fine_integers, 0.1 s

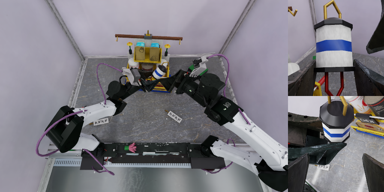R 253 -71 349, 79 60 -15, 39 -67 -63, 70. L 298 -22 327, 40 -85 35, -89 -45 -6, 47. Camera -108 16 857, 49 3 -87, 1 -100 -3
25332,-7142,34943,-19164,378,-12908,7035,29833,-2151,32747,11826,-8058,17822,4670

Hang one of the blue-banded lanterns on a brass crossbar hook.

25342,-7135,34918,-19163,379,-12907,7038,29754,-2191,33056,11720,-8055,17892,168
